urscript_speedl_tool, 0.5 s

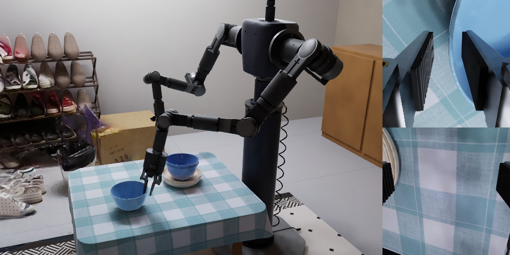R -153 801 2033, 12 93 -35, -32 37 87, 73. L -186 857 1551, -24 97 6, -96 -24 16, 22. Camera 944, 0 34 94, 100 0 0

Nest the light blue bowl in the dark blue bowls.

speedl(in_tool([0.000, 0.000, 0.000, 0.00, 0.00, 0.00]), a=5) # right
rq_move(1) # right
speedl(in_tool([0.000, 0.008, -0.020, 0.00, -0.01, 0.02]), a=5) # left
rq_move(255) # left
